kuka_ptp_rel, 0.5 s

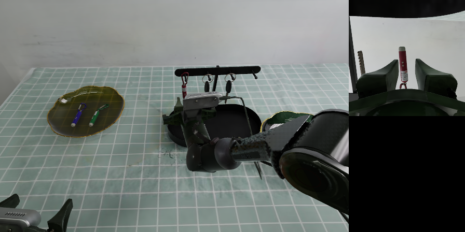R joints 45 129 -70 43 -56 -24, 483 -2 107, 98 16 -10, -16 99 -3, 25. L joints -6 1 1 -2 24 2, 172 280 124, 93 -7 -36, 9 100 3, 100. Camera 8 23 527, 70 1 -71, 0 -100 -1

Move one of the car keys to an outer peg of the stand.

R: PTP_REL {A1 0.26, A2 -5.87, A3 9.84, A4 -2.49, A5 -0.77, A6 1.66}
R: GRIP(26.0)
